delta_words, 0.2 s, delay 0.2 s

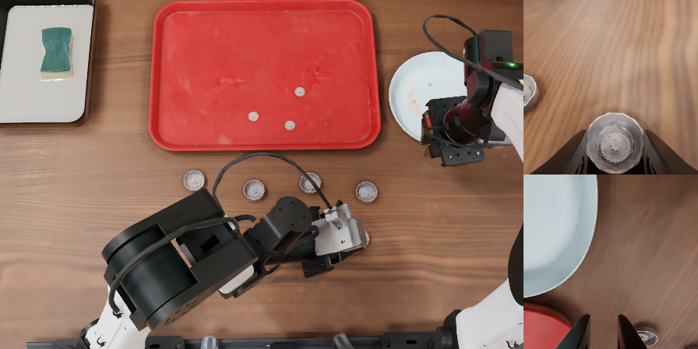R 270 842 310, -18 98 5, 17 8 -98, 17. L 148 900 171, 87 47 16, 19 -1 -98, 35. Camera 913, 0 95 30, 100 0 0

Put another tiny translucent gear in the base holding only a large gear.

R right 44 down 2 away 57 tipright 8 close 1 L right 0 close 5
